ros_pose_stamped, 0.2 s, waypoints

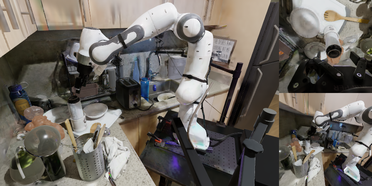R 575 256 452, 29 13 -95, -43 90 -1, 86. Camera -67 775 818, 40 -79 -46, -89 -45 0
pose: {position: {x: 0.5752, y: 0.2565, z: 0.4516}, orientation: {x: -0.218, y: 0.963, z: 0.031, w: 0.157}}
gripper: {position: 0.0859}

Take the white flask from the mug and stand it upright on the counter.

pose: {position: {x: 0.6008, y: 0.2732, z: 0.4601}, orientation: {x: -0.209, y: 0.962, z: 0.039, w: 0.171}}
gripper: {position: 0.0863}
